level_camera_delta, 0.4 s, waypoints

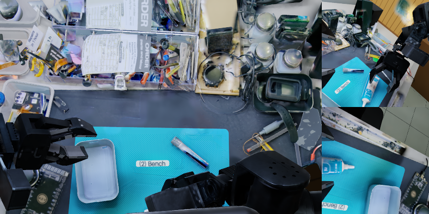R 27 1018 46, -44 88 -15, -31 1 95, 64. L -136 875 154, 84 54 9, -37 68 -63, 45. Camera 1118, 0 97 24, 100 0 0

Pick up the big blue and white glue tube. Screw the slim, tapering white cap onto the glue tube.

R500495505502501500501 L500500500499500501500
